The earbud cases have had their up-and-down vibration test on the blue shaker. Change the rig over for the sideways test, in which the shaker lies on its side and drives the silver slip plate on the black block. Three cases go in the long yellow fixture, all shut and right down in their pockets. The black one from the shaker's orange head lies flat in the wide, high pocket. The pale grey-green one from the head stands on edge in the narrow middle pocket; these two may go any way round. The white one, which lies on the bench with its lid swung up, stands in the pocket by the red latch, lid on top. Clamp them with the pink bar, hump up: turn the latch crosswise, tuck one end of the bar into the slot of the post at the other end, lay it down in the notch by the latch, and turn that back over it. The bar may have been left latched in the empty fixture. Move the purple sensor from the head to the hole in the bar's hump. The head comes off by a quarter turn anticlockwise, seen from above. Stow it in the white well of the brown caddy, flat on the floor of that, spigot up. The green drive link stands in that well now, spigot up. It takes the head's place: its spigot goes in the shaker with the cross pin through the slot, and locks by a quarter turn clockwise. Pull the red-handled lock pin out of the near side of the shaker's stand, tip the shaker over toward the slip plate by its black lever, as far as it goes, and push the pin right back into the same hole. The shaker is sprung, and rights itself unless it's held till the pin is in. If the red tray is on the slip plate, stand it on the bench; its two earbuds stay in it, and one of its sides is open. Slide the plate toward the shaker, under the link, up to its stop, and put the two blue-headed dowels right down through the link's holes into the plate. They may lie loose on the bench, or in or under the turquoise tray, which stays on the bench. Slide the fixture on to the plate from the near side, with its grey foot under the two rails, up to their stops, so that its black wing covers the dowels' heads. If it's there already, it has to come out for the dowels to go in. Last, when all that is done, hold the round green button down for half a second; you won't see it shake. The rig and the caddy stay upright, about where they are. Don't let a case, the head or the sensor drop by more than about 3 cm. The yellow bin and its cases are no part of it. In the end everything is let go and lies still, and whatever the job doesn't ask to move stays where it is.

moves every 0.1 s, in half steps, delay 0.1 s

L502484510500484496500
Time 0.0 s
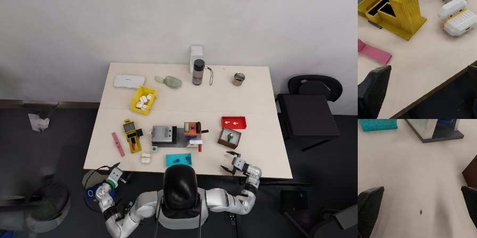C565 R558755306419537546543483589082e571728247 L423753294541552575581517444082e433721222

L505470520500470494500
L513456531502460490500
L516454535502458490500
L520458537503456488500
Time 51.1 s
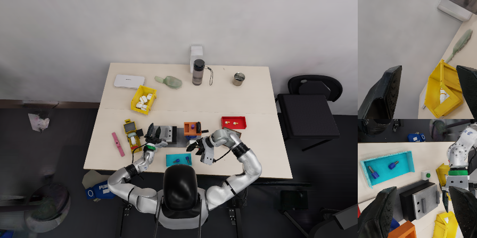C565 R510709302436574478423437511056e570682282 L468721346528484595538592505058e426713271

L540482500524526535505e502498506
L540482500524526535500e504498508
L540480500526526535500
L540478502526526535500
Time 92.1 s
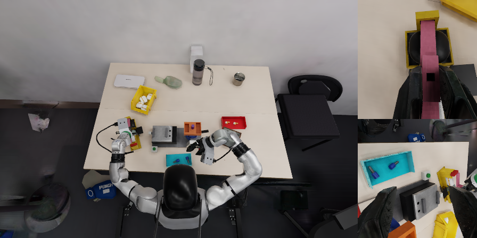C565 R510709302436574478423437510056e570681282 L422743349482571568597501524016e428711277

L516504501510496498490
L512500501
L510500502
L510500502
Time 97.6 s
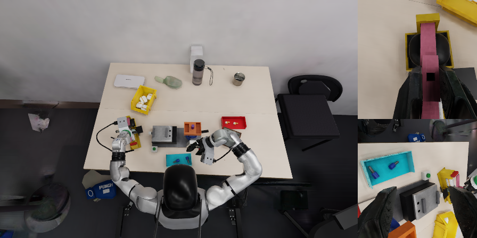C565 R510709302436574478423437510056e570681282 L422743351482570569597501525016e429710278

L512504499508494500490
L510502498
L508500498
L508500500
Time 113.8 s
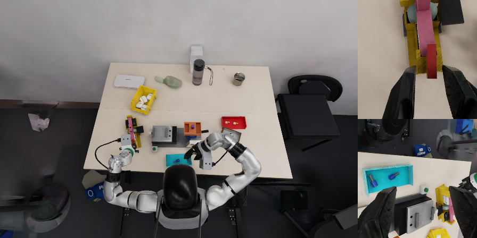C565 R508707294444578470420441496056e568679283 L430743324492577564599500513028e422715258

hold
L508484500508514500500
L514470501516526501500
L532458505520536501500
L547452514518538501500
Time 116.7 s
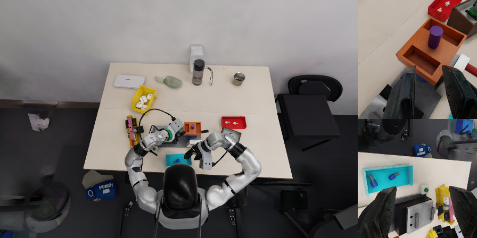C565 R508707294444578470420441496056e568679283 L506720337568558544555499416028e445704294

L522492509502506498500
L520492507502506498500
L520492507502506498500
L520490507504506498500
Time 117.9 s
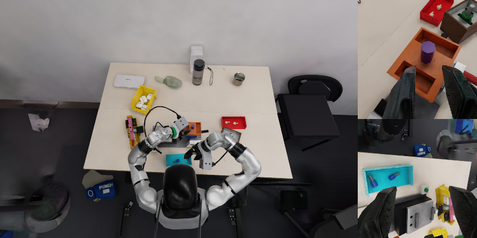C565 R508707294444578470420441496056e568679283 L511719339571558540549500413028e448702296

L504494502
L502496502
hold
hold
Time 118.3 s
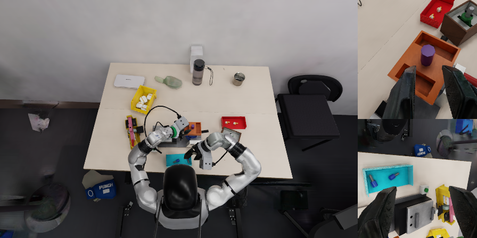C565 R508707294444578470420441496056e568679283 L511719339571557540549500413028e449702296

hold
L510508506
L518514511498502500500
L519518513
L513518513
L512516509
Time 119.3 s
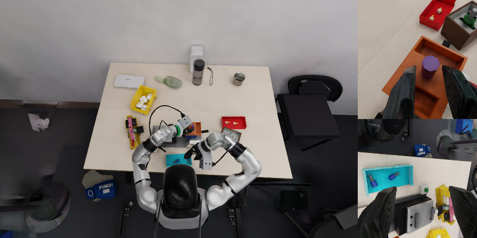C565 R508707294444578470420441496056e568679283 L516722342572557539549499413028e453703297

L508510504
L506508504
L502506502
L500504500500502502479
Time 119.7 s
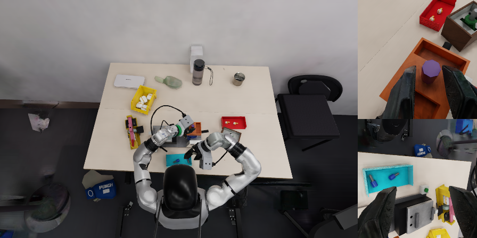C565 R508707294444578470420441496056e568679283 L517723343572557540549499413028e454703297

L502502498500502502479
L500502500500502502490
L500502498500500500491
L500502498500500500491
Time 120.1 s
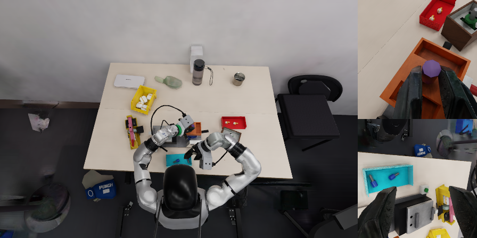C565 R508707294444578470420441496056e568679283 L518723343572557539548499412016e454703297

L500502498500500500491
hold
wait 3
L500488500
L500476500
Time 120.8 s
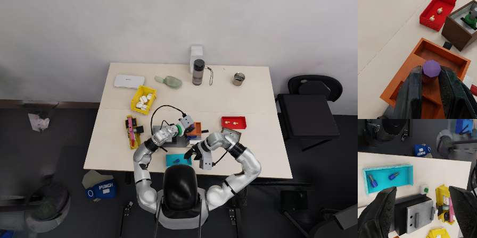C565 R508707294444578470420441496056e568679283 L517723343572557539548500412017e454702297

L500464500
L500460500
L500474500
L498488500
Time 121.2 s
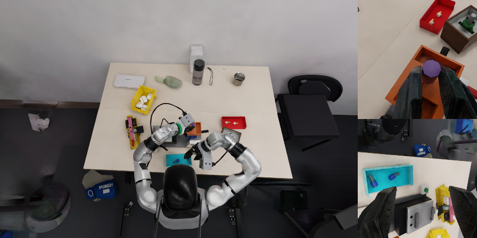C565 R508707294444578470420441496056e568679283 L518718343572558540548500412017e454700298

L488490501500498498490
L480484503500494498490
L456476504500488496490
L438474505500484496490
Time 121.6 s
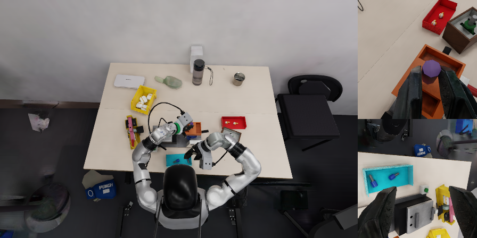C565 R508707294444578470420441496056e568679283 L514716343570557542552500414017e452699297

L444476505500486496490
L446486501502488498490
L436496503502488498490
L424502504504484498490
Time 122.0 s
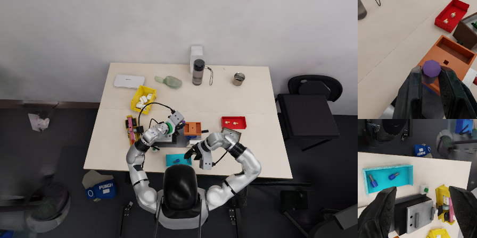C565 R508707294444578470420441496056e568679283 L501714345566557550560500420017e445699294

L452498502504490498490
L454500500504492498490
L442504505504490498490
L426512507504486498490
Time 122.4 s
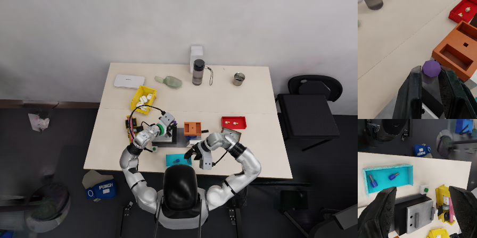C565 R508707294444578470420441496056e568679283 L489717345561557555567500425017e438701290

L452504506504492498490
L450502508504492498490
L440506509504488498490
L419512510504484500490
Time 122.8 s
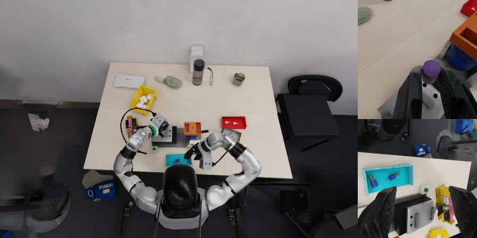C565 R508707294444578470420441496056e568679283 L478720346558557559572500430017e432702285

L448502508504490500490
L446502509504490500490e487508481
L435508511500488498490e487508479
L415510512500482500490
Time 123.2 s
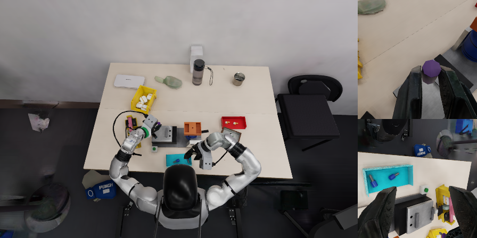C565 R508707294444578470420441496056e568679283 L468723346554557562576500435017e429703280

L435500511502486500490
L440504509502488500490
L429508511500488498490
L413514512500484500490
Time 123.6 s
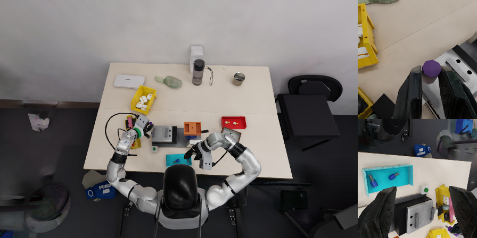C565 R508707294444578470420441496056e568679283 L457724348549557566580499441017e426703277

L435510511500488500490
L438514509500488500490
L428516509500488500490
L418520508500486502490
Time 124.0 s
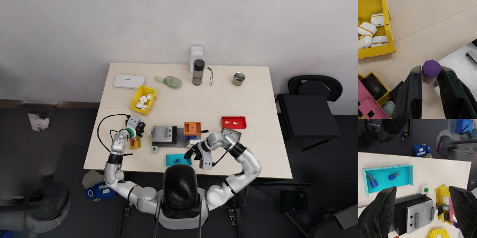C565 R508707294444578470420441496056e568679283 L446727349545557569584498446017e425703275

L432516507500488502490
L444516505500490502490
L448516504500492502490
L452516504502492502490
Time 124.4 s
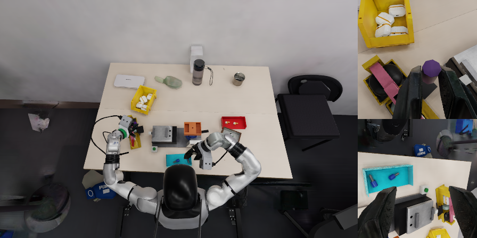C565 R508707294444578470420441496056e568679283 L435730351540557571588498452017e425703274

L460514502502494502490
L468512501
L472510501500496502490
L476508501
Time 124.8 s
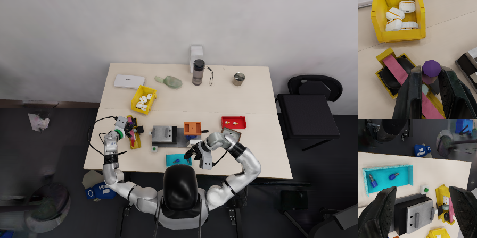C565 R508707294444578470420441496056e568679283 L430732351538557573589499454017e425704275

L478508501
L478506501500496500490
L478506501
L484504501
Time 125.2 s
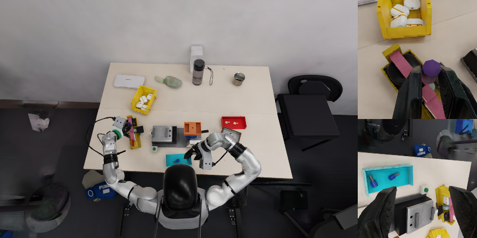C565 R508707294444578470420441496056e568679283 L427733351537557573590498456017e425704275

L490502500
L492502498
L494500500
L494502498
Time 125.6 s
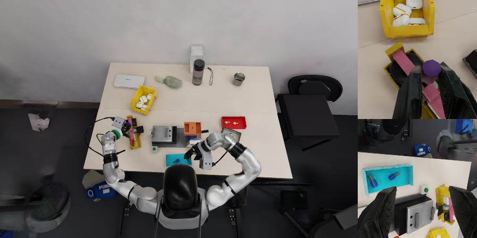C565 R508707294444578470420441496056e568679283 L427733351538557573590498456017e426704276

L494502498
hold
hold
hold
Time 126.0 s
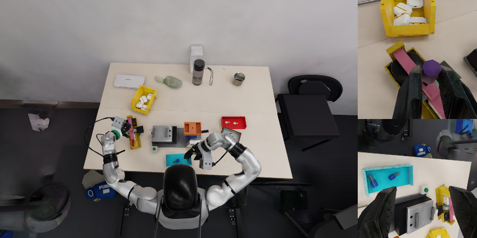C565 R508707294444578470420441496056e568679283 L426733351537557573590499456017e426704276

hold
L498506500
L498510498
L498508500
L500506500
L500504502
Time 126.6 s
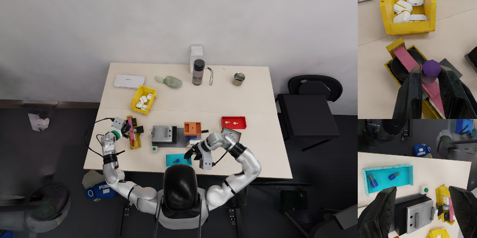C565 R508707294444578470420441496056e568679283 L426734351537557573590499456017e426704275

L502508502
L500510502
L500510500
L498510500
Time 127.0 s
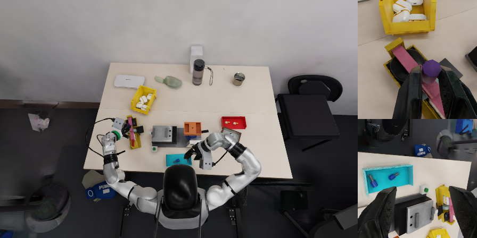C565 R508707294444578470420441496056e568679283 L426736351537557573590499455017e426705275

L500512500
L502512502
L500516502
L500512502
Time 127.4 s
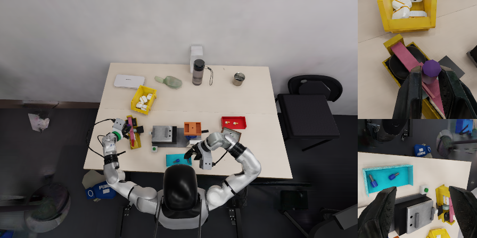C565 R508707294444578470420441496056e568679283 L426738351537558573590499455017e426706275

L500508502
L500504502
hold
hold
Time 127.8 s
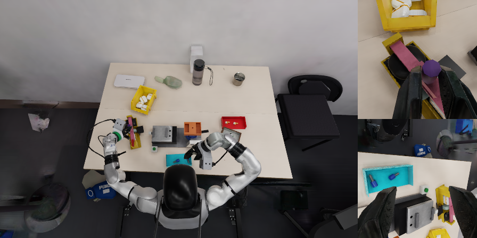C565 R508707294444578470420441496056e568679283 L426739351537557573589499455017e426706275

R501506514512506491500 L500502500500500500514
R503510526527510483500 L500502500500500500514
R504512538537514478500 L493492488500500500510
R506514542537516478500 L485480473
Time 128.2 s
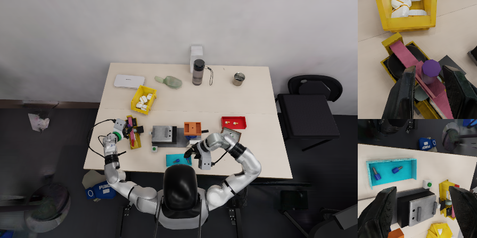C565 R508708297450585482415448492056e568678282 L425739350536557573590499456029e425706274

R506514544537518480500 L486470465
R506514544539518480500 L491464468
R506512544539518480500 L499474482
R506512546539518478500 L504484494
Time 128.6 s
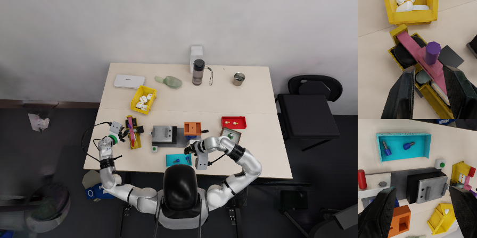C565 R509711304460591506409461490056e567675282 L422735344536558573590500456029e423704270

R508512548539518480500 L506490500
R506514550539518480500 L502494500
R507514554539518480500 L502494500
R507512556541520480500 L500494500
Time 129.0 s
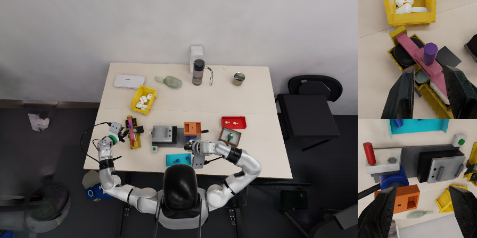C565 R510713312473592529404474492056e565674283 L422735345536558573590500456029e422704269

R511510565541520480500 L502494500
R513510571541522480500 L502496500
R514512581537520482495
R516514583533518484495
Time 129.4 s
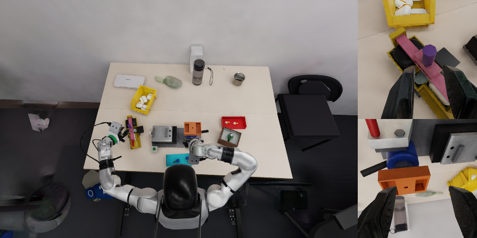C565 R511716322487586550401487497054e562674286 L423734345537557573590499456029e422703269

R516510579529514485500
R513502557520510491500
R512508543518506493500
R512514537516502493500
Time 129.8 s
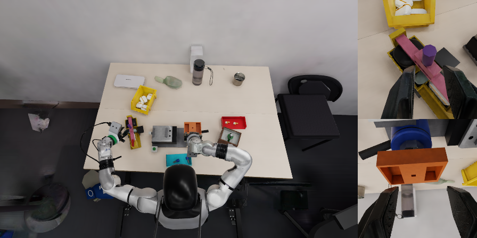C565 R513719332497580560400494503052e558675290 L423734345537557573590499456029e422703269

R510516533516500491500
R509510528514500493500
R507506524514500495500
R505504522512500495500
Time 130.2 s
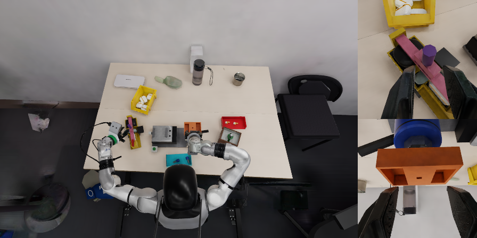C565 R515723336500577564400498502052e558677292 L423734345537557573590499456029e422703269

R503504520512500495500
R503504520510500496500
R505504520510500496500
R503500516510500496500
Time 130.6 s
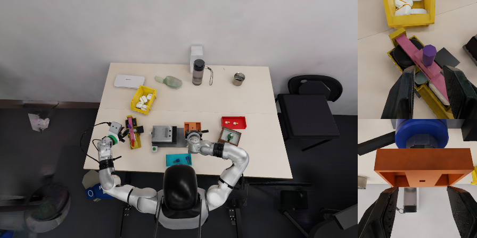C565 R515725338502574567400501503052e557678293 L423734345537557573590499456029e422703269

R501496512508498498500
R500492508506498498500
R500494506
R502492506
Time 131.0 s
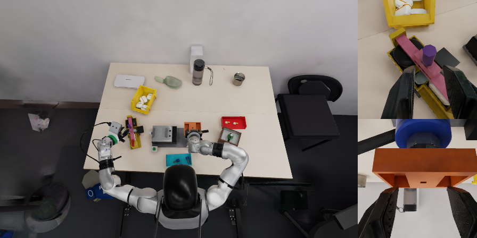C565 R516725339503573568400501502052e557679293 L423734345537557573590499456029e422703269

R500492506
R500494504
R500494504
R500496502
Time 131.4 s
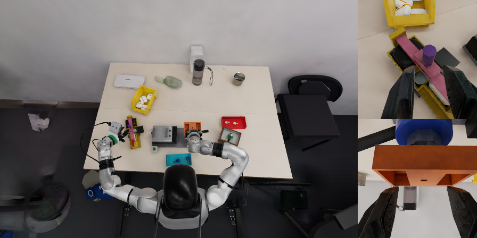C565 R516724339503572569400502502052e557679293 L423734345537557573590499456029e422703269

hold
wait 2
R500510508
R499518516
R499522518502500500500
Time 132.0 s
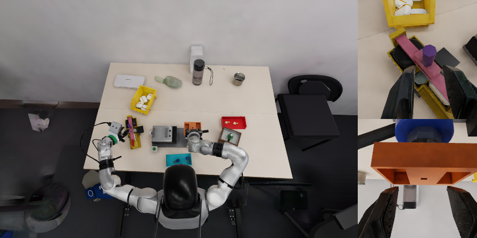C565 R515725341503572570400502502052e556679293 L423734345537557573590499456029e422703269

R499520516
R499516514
R499514512
R499514512
